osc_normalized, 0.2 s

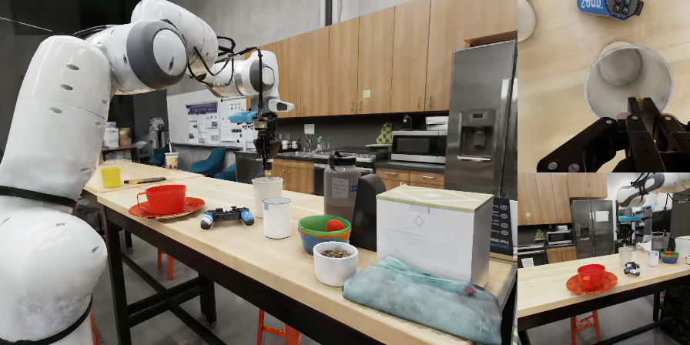R 666 5 162, 2 2 -100, 50 87 3, 11. Camera -180 -476 294, 84 51 -15, 51 -86 -4

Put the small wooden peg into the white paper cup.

[0.000, 0.000, 0.000, 0.003, -0.002, 0.001, 1.00]
